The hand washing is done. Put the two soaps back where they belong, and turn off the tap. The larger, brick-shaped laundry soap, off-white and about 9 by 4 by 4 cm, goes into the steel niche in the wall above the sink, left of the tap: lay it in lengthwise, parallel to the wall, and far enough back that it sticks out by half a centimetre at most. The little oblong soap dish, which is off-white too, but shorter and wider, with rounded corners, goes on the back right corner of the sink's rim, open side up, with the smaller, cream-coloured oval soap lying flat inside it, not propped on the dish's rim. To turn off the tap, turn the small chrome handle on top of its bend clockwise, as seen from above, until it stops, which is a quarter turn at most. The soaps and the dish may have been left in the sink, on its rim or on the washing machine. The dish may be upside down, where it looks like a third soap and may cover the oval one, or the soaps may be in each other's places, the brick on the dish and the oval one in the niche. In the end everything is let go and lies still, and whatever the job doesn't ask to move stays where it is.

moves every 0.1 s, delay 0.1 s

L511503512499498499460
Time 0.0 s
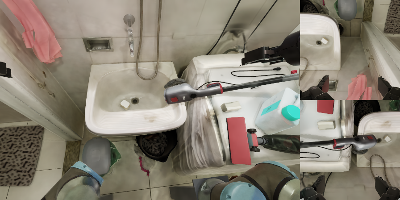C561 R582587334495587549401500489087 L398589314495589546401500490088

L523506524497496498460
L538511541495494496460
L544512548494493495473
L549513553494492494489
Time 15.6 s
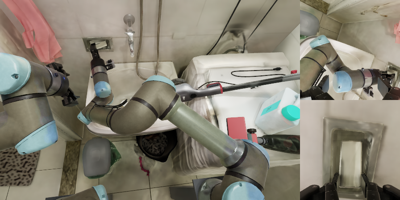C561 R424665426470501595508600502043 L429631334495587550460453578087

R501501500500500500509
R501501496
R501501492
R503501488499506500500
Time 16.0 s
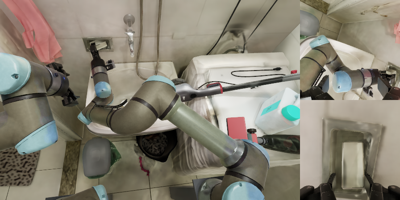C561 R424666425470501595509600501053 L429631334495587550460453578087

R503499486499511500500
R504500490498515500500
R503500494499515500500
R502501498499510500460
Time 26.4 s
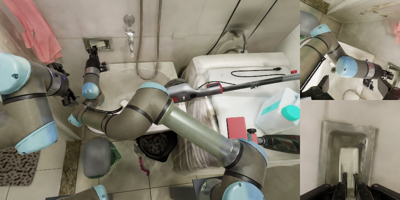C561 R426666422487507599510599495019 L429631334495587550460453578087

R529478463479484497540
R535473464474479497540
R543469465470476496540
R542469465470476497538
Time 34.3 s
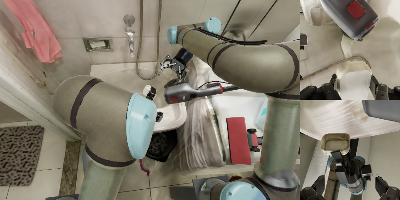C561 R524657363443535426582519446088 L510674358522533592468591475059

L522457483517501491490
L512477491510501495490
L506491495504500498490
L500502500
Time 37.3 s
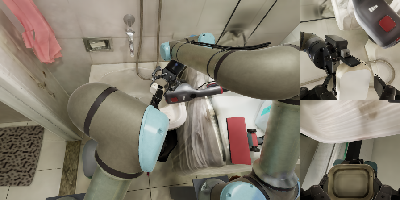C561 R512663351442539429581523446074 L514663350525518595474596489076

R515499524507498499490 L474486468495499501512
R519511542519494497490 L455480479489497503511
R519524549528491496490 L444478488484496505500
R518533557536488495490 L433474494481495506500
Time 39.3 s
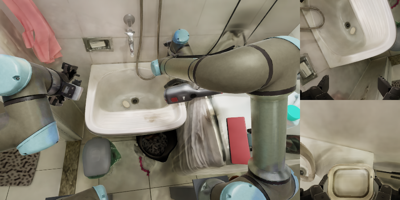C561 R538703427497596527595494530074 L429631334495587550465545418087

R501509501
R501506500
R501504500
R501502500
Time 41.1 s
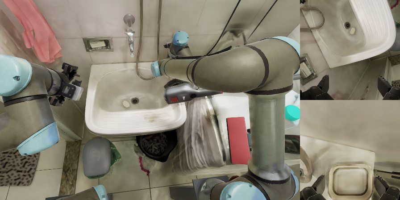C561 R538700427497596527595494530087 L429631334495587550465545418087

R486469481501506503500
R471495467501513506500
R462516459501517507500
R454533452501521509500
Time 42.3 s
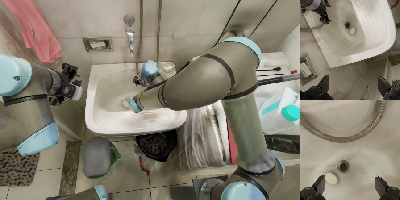C561 R488726394490596526592519467087 L429631334495587550465545418087

R455546493490515504500
R466547497488514503500
R471548497487514502500
R477549499486514502500
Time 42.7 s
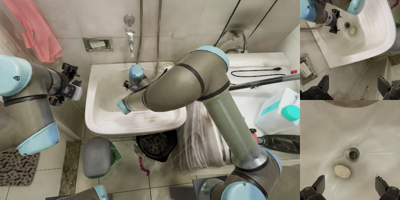C561 R477740393490598515585516450087 L429631334495587550465545418087

R479550499486515502500
R481551500485515501500
R482551500485515501500
R483548501486513501500
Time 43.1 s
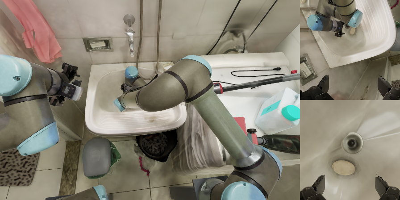C561 R469758393489599499574507433087 L429631334495587550465545418087

R485546501487513501500
R491528500492508501500
R497513499496504500500
hold
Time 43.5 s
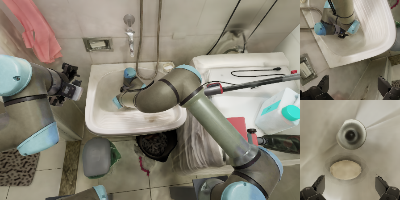C561 R466770393488599489566500425087 L429631334495587550465545418087

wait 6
R499500500
R499501500
R499502500
R500503500500499500500
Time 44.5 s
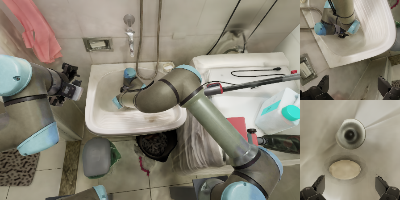C561 R465770393488599489566500425087 L429631334495587550465545418087

R500505500
R500506499
R500506499501500499500
R501504499
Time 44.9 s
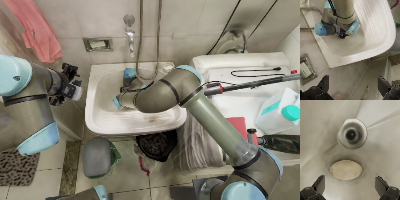C561 R465771393488599489567500425087 L429631334495587550465545418087

R501504499
R501505499
R501506499500499500500
R500505499
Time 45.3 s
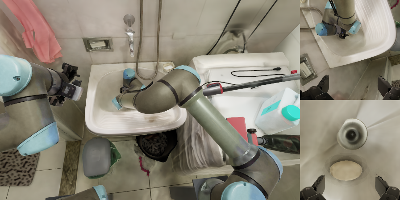C561 R465772393489599490567500426087 L429631334495587550465545418087

R500504500
R500504500
R500505500500499499500
R500503499
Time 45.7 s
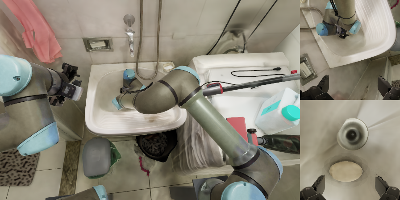C561 R465773393489599490567500426087 L429631334495587550465545418087

R500504499
R500504499
R500504500
R499504500
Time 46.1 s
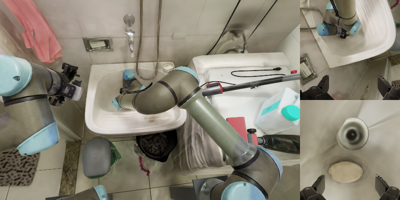C561 R465773393489599490568500427087 L429631334495587550465545418087

R499504500501499499500
R500505499
R500504499
R500504500
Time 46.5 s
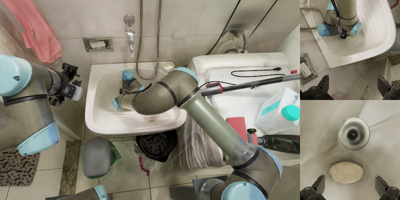C561 R464774393490599490568500427087 L429631334495587550465545418087

R500503500
R500504500
R500504499
R500505499501499500500
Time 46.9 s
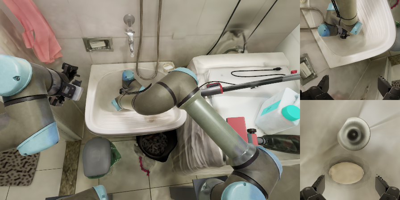C561 R464775393490599490568500427087 L429631334495587550465545418087

R499504500
R500504500
R500505499
R500504499
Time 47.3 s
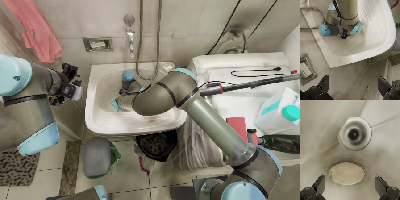C561 R464776393490599491569501428087 L429631334495587550465545418087

R500504499500500499500
R500503500
R500504500501499499500
R500505500
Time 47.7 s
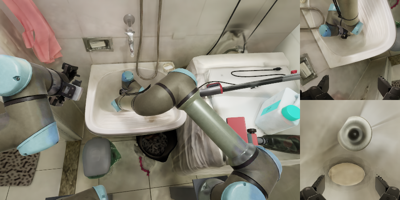C561 R464777393491599491569500428087 L429631334495587550465545418087

R500505499
R500505498
R499504500
R500503500
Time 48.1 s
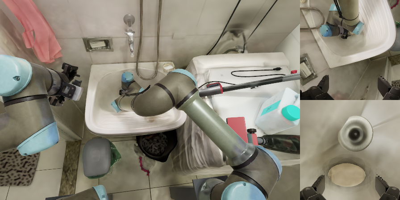C561 R463778393491599492570501428087 L429631334495587550465545418087

R500504500
R501504499500499499500
R501505499
R500504499
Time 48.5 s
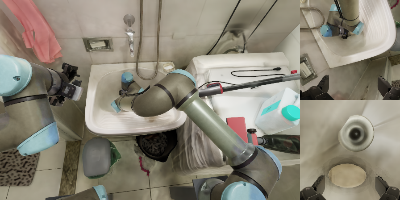C561 R463779393492599492570500429087 L429631334495587550465545418087

R500504499
R500504500
R500505500
R500504500
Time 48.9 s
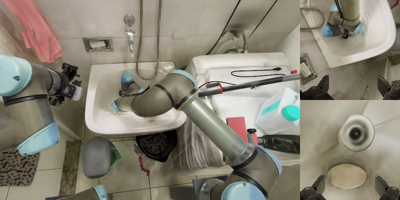C561 R463780393492599492570500429087 L429631334495587550465545418087

R500503499
R501503499
R501504499
R501505499
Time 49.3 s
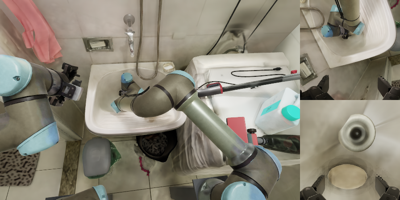C561 R463780393492599492570500429087 L429631334495587550465545418087

R500504500
R499504500
R499504500
R500504499
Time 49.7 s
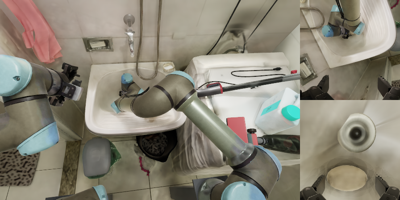C561 R463782393492599492570500429087 L429631334495587550465545418087

R500503500
R500503500
R500504500
R500504499
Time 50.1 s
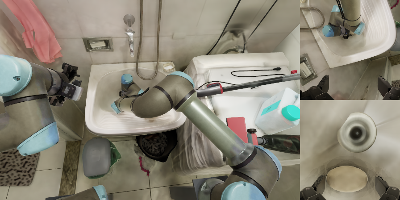C561 R463782393492599492570500429087 L429631334495587550465545418087

R500504499
R500504499
R500504500
R499503500
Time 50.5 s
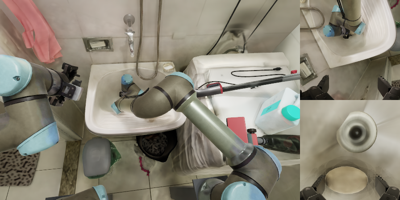C561 R463784393492599492570500429087 L429631334495587550465545418087

R499503500
R500504499
R500503500501500500460
R500502500501500500460
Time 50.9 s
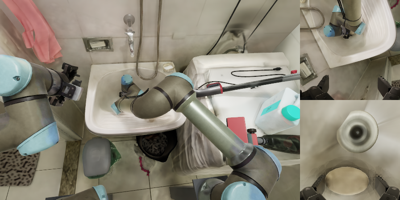C561 R463784393492599492570500429087 L429631334495587550465545418087

R500501500500500500460
R500500500500500500460
R501497499500500499460
R500498500500500500460
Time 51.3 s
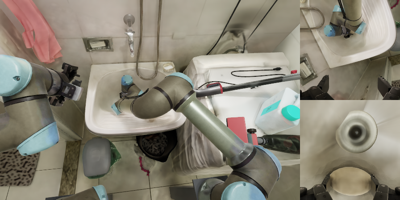C561 R463784393492599493570501429067 L429631334495587550465545418087

R501498499500500500460
hold
hold
hold
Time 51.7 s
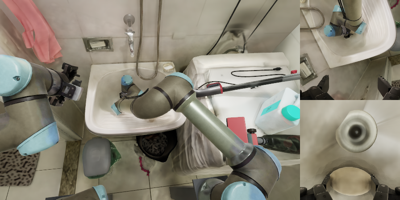C561 R463784392492599493570500429067 L429631334495587550465545418087

hold
hold
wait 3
R502486500
R504472500
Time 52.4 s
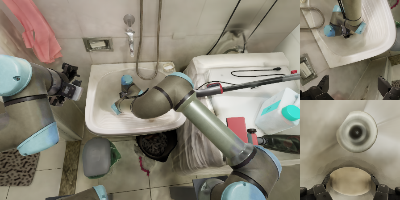C561 R463783393492599493570501429067 L429631334495587550465545418087

R509458498501497499490
R513456495502495498490
R523448490504488497490
R529442487506483496490
